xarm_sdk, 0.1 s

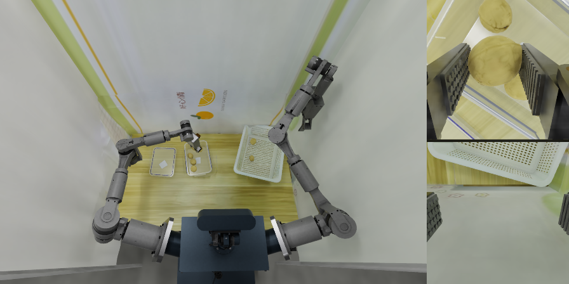R 476 -383 409, -1 1 -100, 100 0 -1, 81. L 498 127 101, 10 -8 -99, -71 -71 -2, 37. Camera -97 45 1324, 46 -2 -89, -2 -100 1
right.set_servo_cartesian([475.5, -383.4, 408.6, -179.2, -0.8, 89.9])
right.set_gripper_position(850)
left.set_servo_cartesian([497.8, 127.1, 101.1, -179.1, -7.2, -45.1])
left.set_gripper_position(387)

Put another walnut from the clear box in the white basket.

right.set_servo_cartesian([475.6, -383.5, 408.6, -179.1, -0.8, 89.9])
left.set_servo_cartesian([498.5, 129.6, 98.8, -179.0, -6.8, -44.8])
left.set_gripper_position(273)
